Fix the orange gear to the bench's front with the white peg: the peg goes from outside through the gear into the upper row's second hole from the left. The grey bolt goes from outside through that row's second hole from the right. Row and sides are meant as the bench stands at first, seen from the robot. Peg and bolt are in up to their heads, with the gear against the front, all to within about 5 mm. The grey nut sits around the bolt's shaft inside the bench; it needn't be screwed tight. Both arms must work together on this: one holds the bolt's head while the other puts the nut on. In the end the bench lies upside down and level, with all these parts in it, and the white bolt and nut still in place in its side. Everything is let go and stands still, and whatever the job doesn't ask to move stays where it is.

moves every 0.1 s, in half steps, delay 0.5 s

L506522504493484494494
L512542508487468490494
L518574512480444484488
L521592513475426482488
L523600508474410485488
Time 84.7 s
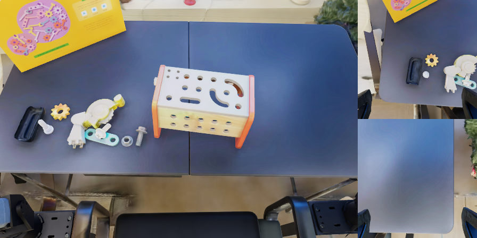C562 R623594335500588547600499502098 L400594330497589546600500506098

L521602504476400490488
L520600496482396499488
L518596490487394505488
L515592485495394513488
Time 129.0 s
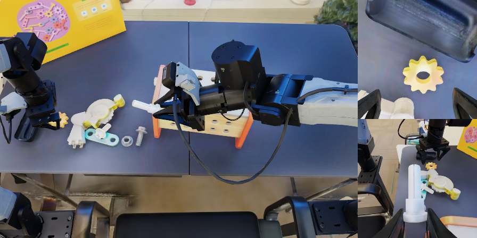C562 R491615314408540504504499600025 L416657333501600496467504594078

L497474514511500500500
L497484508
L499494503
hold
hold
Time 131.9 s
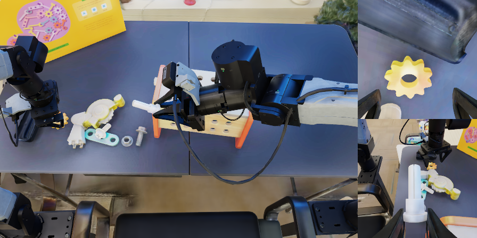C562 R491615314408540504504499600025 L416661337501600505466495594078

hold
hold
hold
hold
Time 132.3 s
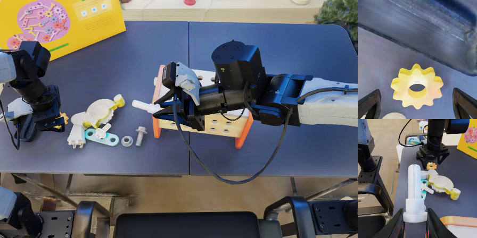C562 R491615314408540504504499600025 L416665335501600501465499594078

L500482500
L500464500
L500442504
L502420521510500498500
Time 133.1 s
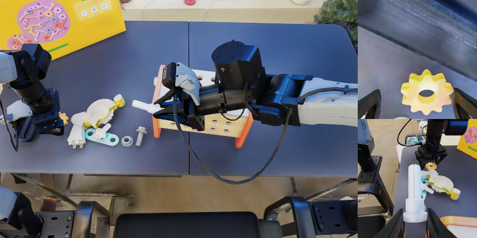C562 R491615314408540504504499600025 L415665332500600496465504593078

L501466517511500500500
L501468517510502498500
L501468519513502499500
L501468519513502499500
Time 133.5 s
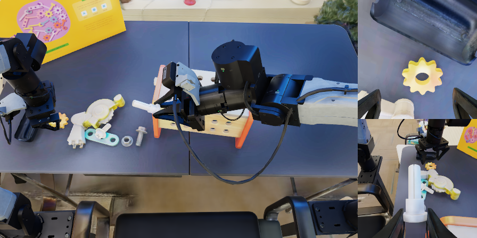C562 R491615314408540504504499600025 L415657333500600496465504594078

L502474516510502498500
L502484510
L503494503
hold
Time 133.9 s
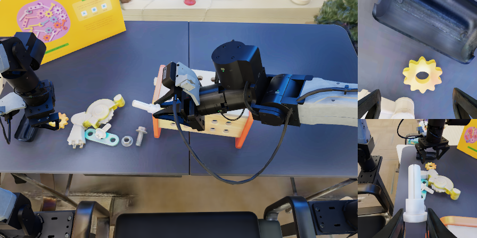C562 R491615314408540504504499600025 L415657333500600496465503594078

hold
hold
L502512499
L504526498500498500500
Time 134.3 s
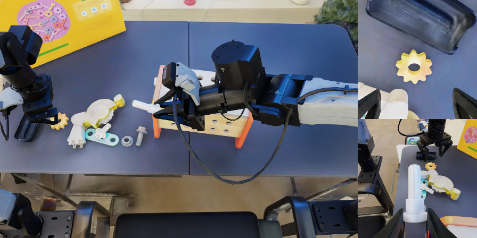C562 R491615314408540504504499600025 L415653335500600501465499594078

L504542494
L502552484496496500500
L503552475491496499500
L503550477489496500500
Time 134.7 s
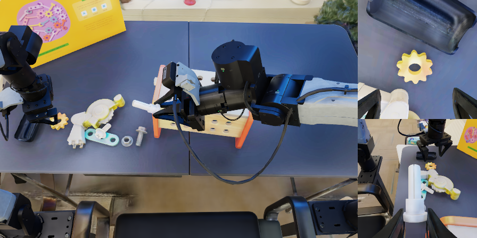C562 R491615314408540504504499600025 L415653335500600501465499594078

L502548480489496500500
L502548480489496500500
L503546477487498499500
L503546475487498499500
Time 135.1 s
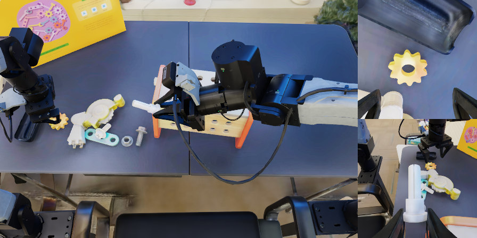C562 R491615314408540504504499600025 L415656337500600505465495594078

L502548478488498498500
L503546477487498499500
L503542475487498499500
L502540478487496501500
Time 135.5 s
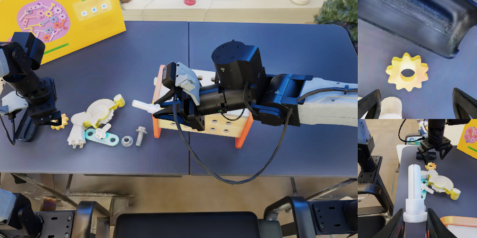C562 R491615314408540504504499600025 L415658337500600506465494594078

L502536478489498500500
L502536478489498500500
L503534475487498501500
L502532478487498501500
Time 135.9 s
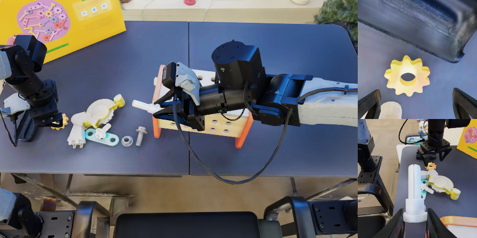C562 R491615314408540504504499600025 L415660337500600506465495594078

L502532478489498500500
L502532478489498500500
L503526481491498499500
L502514490494498500500
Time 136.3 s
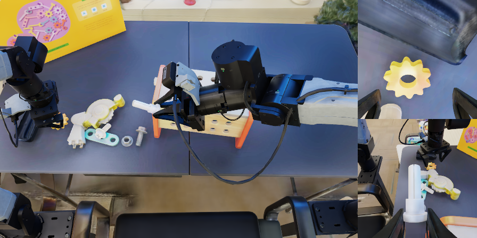C562 R491615314408540504504499600025 L415661337500600506465495594078

L503506497
hold
hold
hold
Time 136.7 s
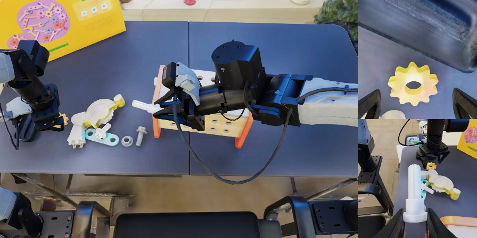C562 R491615314408540504504499600025 L415664335500600502465498594078

hold
L499484498
L499466498
L499444503
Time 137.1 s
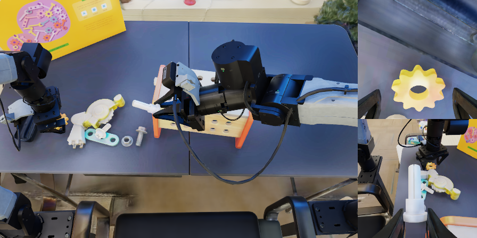C562 R491615314408540504504499600025 L416665334500600501464499593078

L500420520508500499500
L500420530514500498500
L500430530517500499500
L500450522514500498500
L499462518513500499500
L499468518511500500500
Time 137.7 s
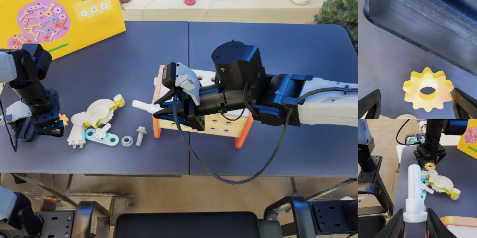C562 R491615314408540504504499600025 L416663331500600494464506593078

L499468518511500500500
L499470518511500500500
L499470518511500500500
L499474513510500498500
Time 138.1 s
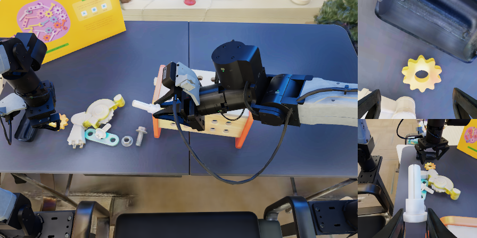C562 R491615314408540504504499600025 L416657332500600496464503593078

L499484509506500500500
L499494503
hold
hold
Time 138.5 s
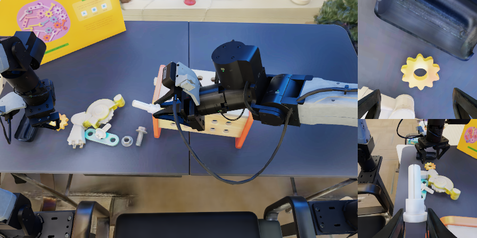C562 R491615314408540504504499600025 L416655333500600498464502593078

hold
L499512498
L498526496497498499500
L499540492496496500500
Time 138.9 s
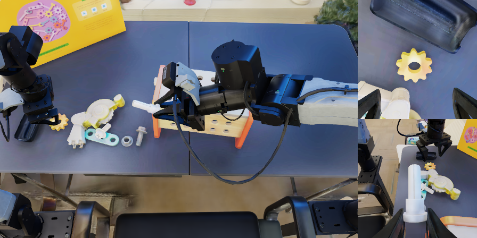C562 R491615314408540504504499600025 L416653335500600501464499593078

L500554485493496499500
L499552477488496498500
L499554477487496499500
L498554479488496498500
L499554477488496498500
L499550477487496499500
L498546479487496501500
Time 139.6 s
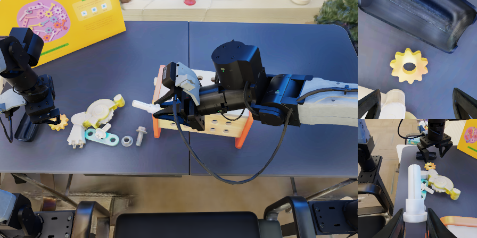C562 R491615314408540504504499600025 L416655336500600504464496593078

L498546479489496500500
L497544477489496500500
L499544477488496498500
L499542477488496498500
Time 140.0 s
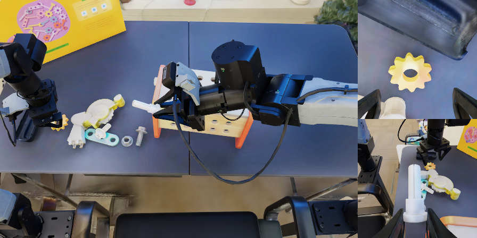C562 R491615314408540504504499600025 L416659336500600504464496593078

L499540477488496498500
L497534477489496500500
L498532479489498500500
L498530479489498500500
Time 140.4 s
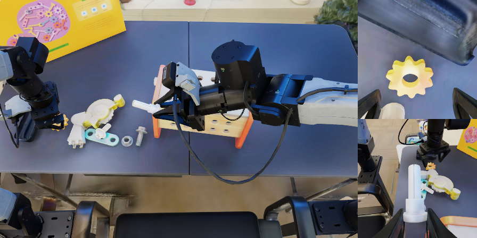C562 R491615314408540504504499600025 L416661336500600504463496593078

L498530479489498500500
L498530479489498500500
L499524481491498499500
L498512490
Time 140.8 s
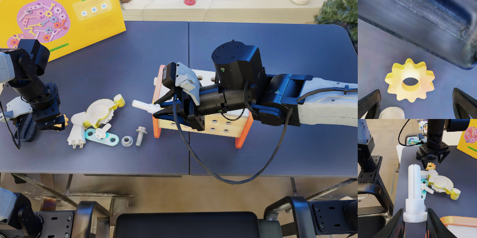C562 R491615314408540504504499600025 L416663336500600504463497593078

L498506496
hold
hold
hold
hold
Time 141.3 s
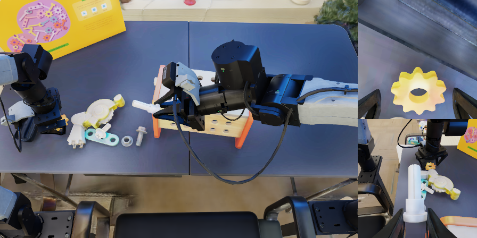C562 R491615314408540504504499600025 L416666333500600499463501593078

hold
L500500500500500500495
L500500500500500500495
L500500500500500500493
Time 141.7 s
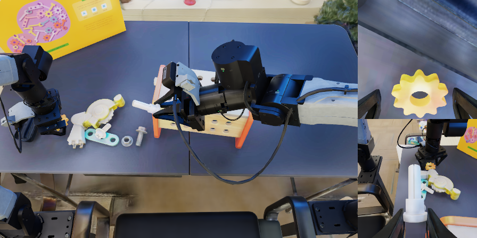C562 R491615314408540504504499600025 L416667333500600499462501593078

L500500500500500500493
L500500500500500500493
L500500500500500500493
L500500500500500500493
L500500500500500500493
L500500500500500500493
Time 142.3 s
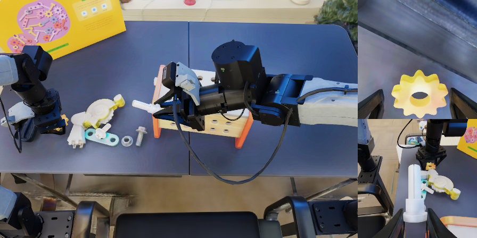C562 R491615314408540504504499600025 L416667333500600499462501593070

L500500500500500500493
L500500500500500500493
L500500500500500500493
L500500500500500500493
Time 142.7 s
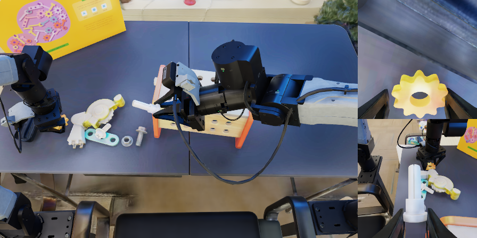C562 R491615314408540504504499600025 L416667333500600499462501593059

L500500500500500500495
L500500500500500500495
L500500500500500500506
hold
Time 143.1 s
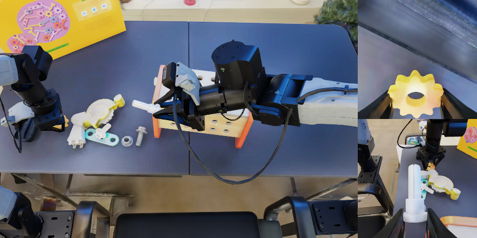C562 R491615314408540504504499600025 L416667333500600499462501593052

hold
hold
hold
hold
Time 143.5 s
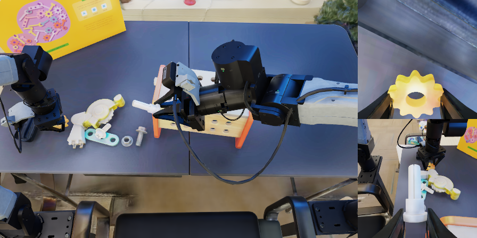C562 R491615314408540504504499600025 L416667333500600499462501593051

L500482500
L500462500
L504436505502502499500
L508412520511504495500
L527398534523516488500
L544396532526530480500
L571402525531550470500
L592408522534564462500
L608406514538576456500
L614404509541582453500
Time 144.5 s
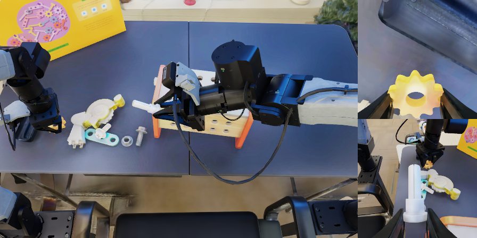C562 R491615314408540504504499600025 L416661330501600494462506592051

L615398500547586452500
L614392493551588451500
L610386484553586452500
L609384476556586453500
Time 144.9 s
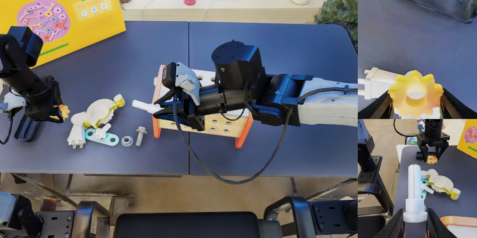C562 R491615314408540504504499600025 L424650332515599503481500598051

L603378468561584453500
L599374463562582452500
L594370454566580451500
L589368448568580450500
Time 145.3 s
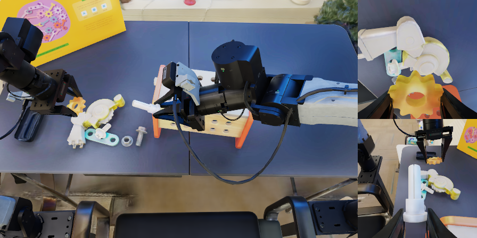C562 R491615314408540504504499600025 L441637331543590510521479595051

L582374442569576452500
L577378440567570453500
L575400447558558458500
L571420453548546465500
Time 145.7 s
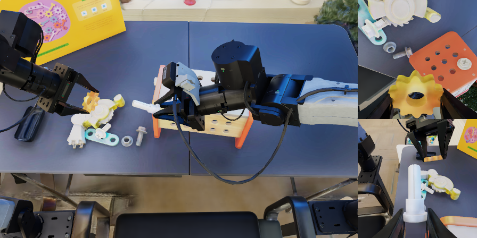C562 R491615314408540504504499600025 L454626326562578510544455578051

L564454460531532476500
L553482467518520486500
L539494473508512492500
L528494478502506495500
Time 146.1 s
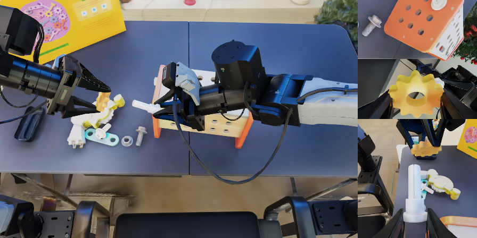C562 R491615314408540504504499600025 L465612319580560505552427544051

L515490485
L509488485
L505486487
L505486487506504498500
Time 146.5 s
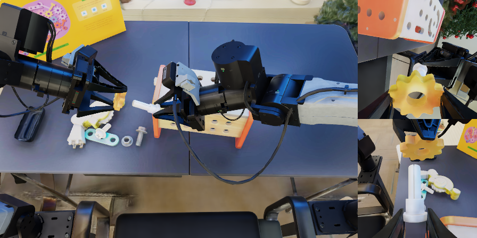C562 R491615314408540504504499600025 L475607316587550501549415522051

L504484488506504500500
L504484488508504499500
L502484490508502499500
L502486495506502498500
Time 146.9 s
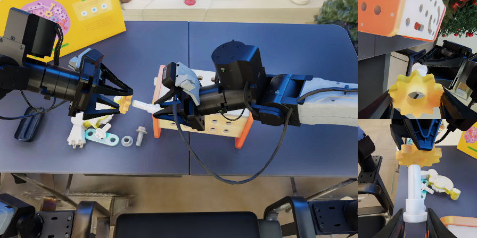C562 R491615314408540504504499600025 L477608315587549500548416524051

L502494499
hold
hold
hold
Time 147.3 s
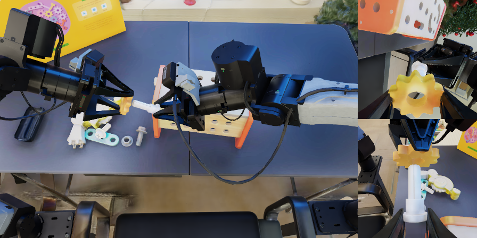C562 R491615314408540504504499600025 L477607314587549500548415523051

hold
L503500501
L504502500
L506504500
L506508500
L504512500
L504514500494498500500
L506518498492498501500
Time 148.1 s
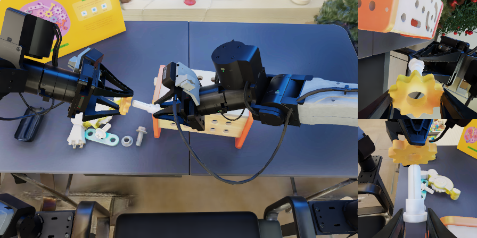C562 R491615314408540504504499600025 L478606313587549500547414521051

L506522498491498504500
L505524496491498504500
L504524498491496504500
L502524499491496504500
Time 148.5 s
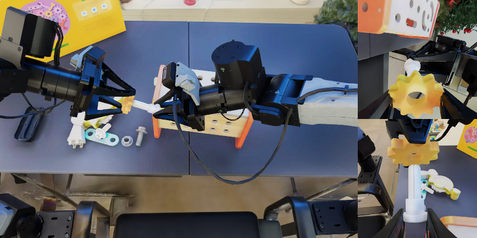C562 R491615314408540504504499600025 L479605314588547500546413518051

L500522500491496504500
L498520501491496504500
L497520499491498504500
L497520499491498504500
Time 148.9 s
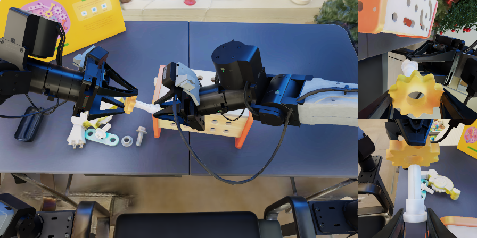C562 R491615314408540504504499600025 L480605313589547500546413517051

L497520499493498505500
L497520499493498503500
L498516501493498503500
L498512501
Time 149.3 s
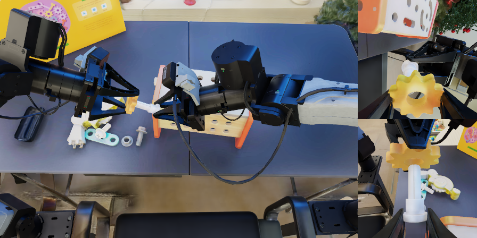C562 R491615314408540504504499600025 L481606313589546500546413518051

R498496501 L498508501
R497494499 L498506501
R497494499 L498504501
R497494499 L498504501
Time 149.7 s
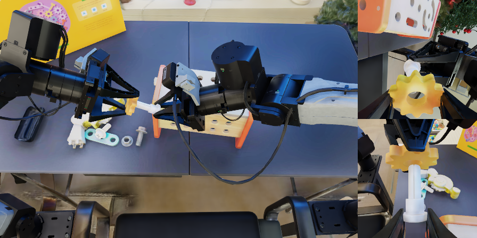C562 R491615314409541505505500600025 L481607313588547500546414519051

R497494499
R497494499
hold
L499494498
L499494498
L496492500
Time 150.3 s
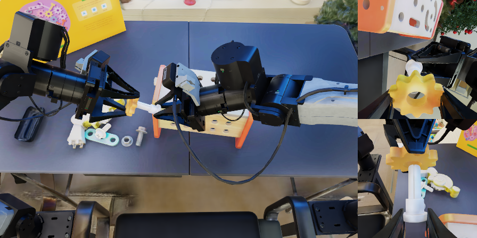C562 R491615314408540505505499600025 L480608313588548499547414522051

L493490499
L490488498
L486486502
R500498504 L485484506507500495500
R500496504 L486480508509500496500
R500494504 L490482508509500496500
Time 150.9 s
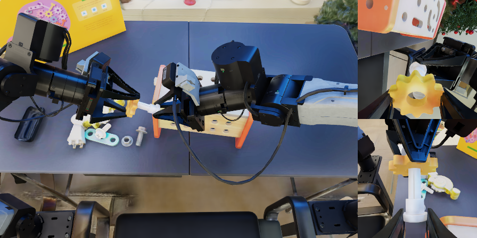C562 R491615314408540504504499600025 L480609313588548498547415522051

R500494504 L492484508510498498500
R502496504 L497482508510500498500
L497482508510500498500
L499480507510500498500
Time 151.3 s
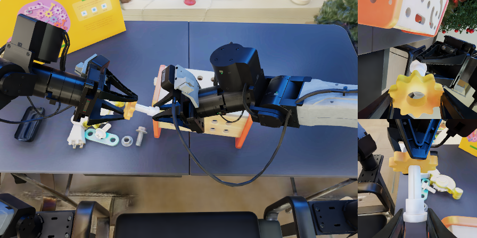C562 R490615313409541503504500600025 L479609312588548496547415524051

L499480507509500496500
L500480506509500496500
L500482504507500497500
L501484502506500498500
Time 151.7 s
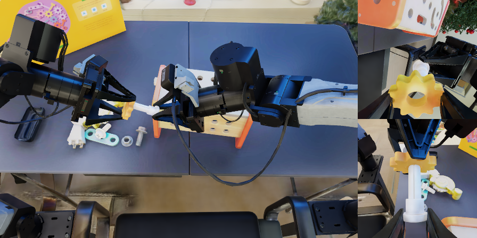C562 R490615313409540504504499600025 L478610312588548496548416525051

L501490502
hold
hold
hold
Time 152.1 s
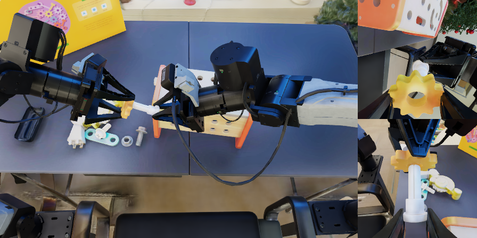C562 R490615313409540504504499600025 L478609313588548497547415523051

hold
L502500499
L501502497
L503504497
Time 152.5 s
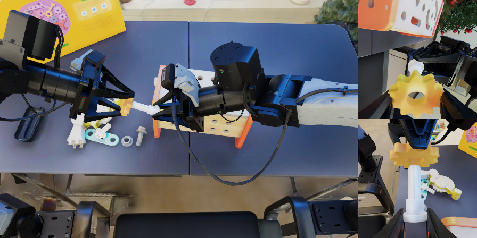C562 R490615313408540504504499600025 L478607313588547498547414521051

L506504493
L508508492
L510514492
L511518489494500502500
L510522487493502503500
L507524486491502504500
L507526486491500504500
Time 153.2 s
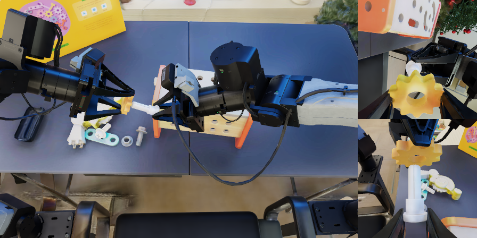C562 R490615313408540504504499600025 L478606314588547500546413520051

L505526487491500504500
L503528486489500505500
L502528484489502505500
L502526484489502505500
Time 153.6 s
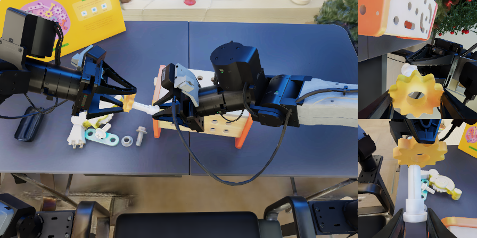C562 R490615313408540504504499600025 L479605314589546501545413518051

L502520488491502504500
L501516491493500503500
L501514491494502502500
L501512493
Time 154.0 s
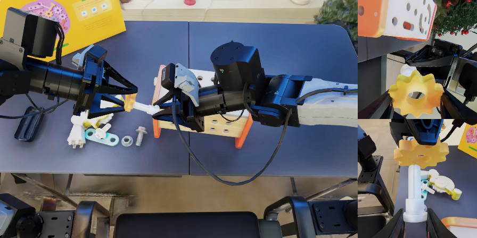C562 R490615313408540504504499600025 L480606314589546502545413518051

L503506497
hold
hold
hold
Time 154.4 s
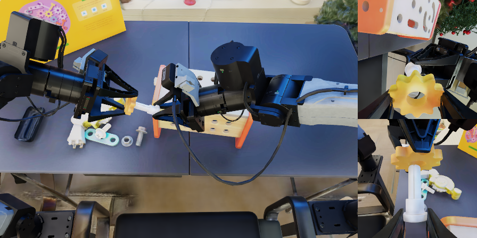C562 R491615313409540504504499600025 L480607313588547500546414520051

hold
hold
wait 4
L504500500500500504500
L511502500500498511500
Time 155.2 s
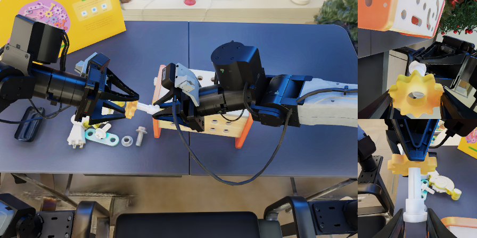C562 R490615313408540504504499600025 L480609312588548499547414521051

L520504500501498519500
L523504503501496523500
L522504506502494525500
L521502509504492524500
R500500504 L519500509505492522500
R500500504 L517498510503492518500
